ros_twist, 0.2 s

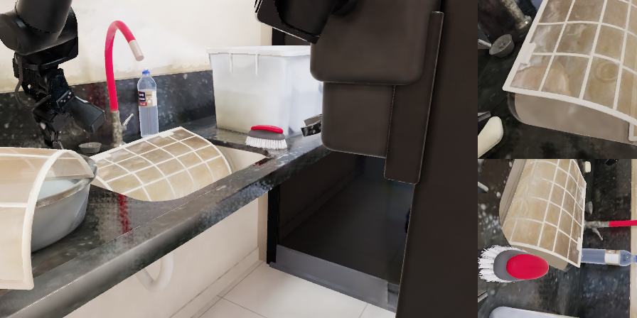R 207 -202 70, 87 32 -38, 35 -94 1, 91. L 579 294 96, 43 -48 -77, 1 85 -53, 64. Camera -268 811 328, 54 -78 -30, -82 -57 0

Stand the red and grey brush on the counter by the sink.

right_twist: {linear: {x: 0.066, y: -0.015, z: 0.001}, angular: {x: -0.01, y: -0.01, z: -0.18}}
right_gripper: {position: 0.092}
left_twist: {linear: {x: 0.000, y: 0.000, z: 0.000}, angular: {x: 0.00, y: 0.00, z: 0.00}}
left_gripper: {position: 0.064}
